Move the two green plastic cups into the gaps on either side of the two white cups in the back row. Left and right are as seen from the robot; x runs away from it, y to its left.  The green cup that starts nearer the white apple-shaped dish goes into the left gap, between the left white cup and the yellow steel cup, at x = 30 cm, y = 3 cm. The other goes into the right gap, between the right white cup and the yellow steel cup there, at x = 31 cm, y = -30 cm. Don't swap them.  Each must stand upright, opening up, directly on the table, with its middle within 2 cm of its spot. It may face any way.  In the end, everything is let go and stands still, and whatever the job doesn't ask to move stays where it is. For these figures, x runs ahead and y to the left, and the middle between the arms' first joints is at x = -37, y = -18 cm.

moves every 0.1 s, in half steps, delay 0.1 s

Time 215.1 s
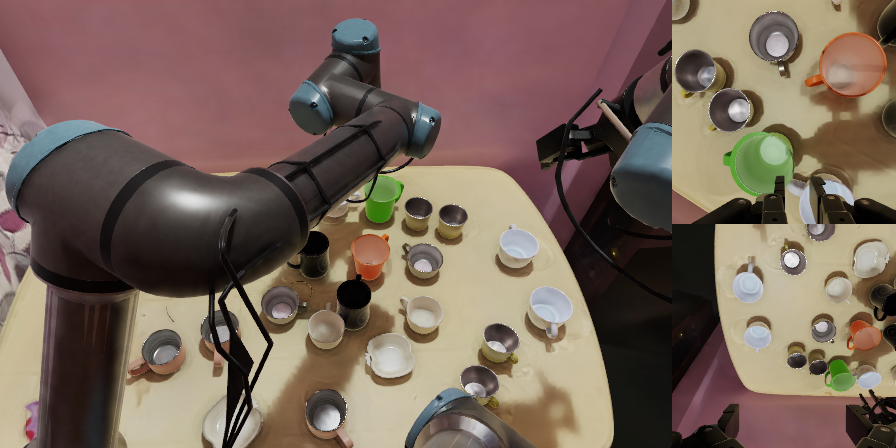C551 R577612372496588548400500492088 L513679436510599506415511449024

hold
hold
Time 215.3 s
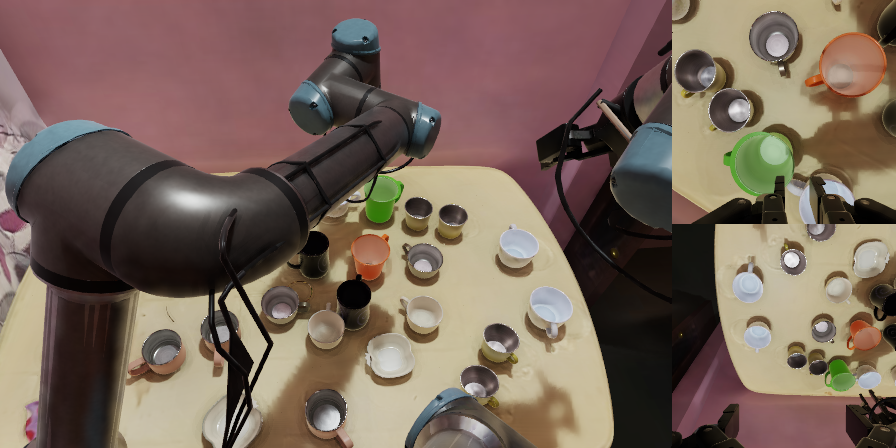C551 R577612372496588548400500492088 L513679436510599506415512449024

hold
hold
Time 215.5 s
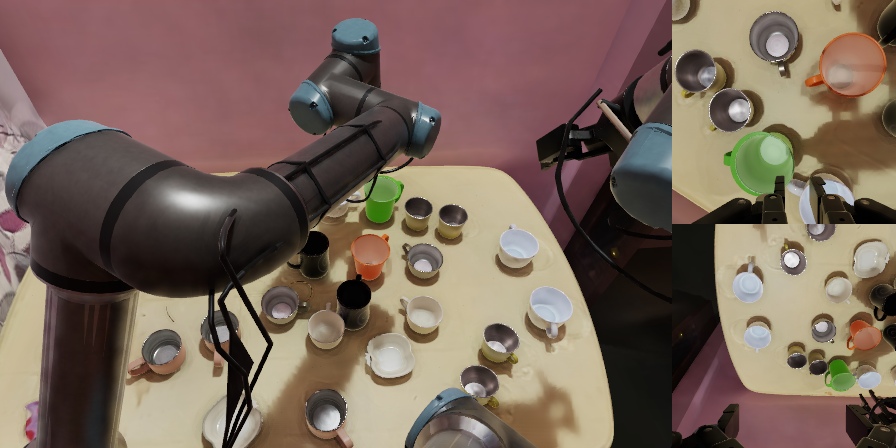C551 R577612372496588548400500492088 L513679436510599506415512449024

done
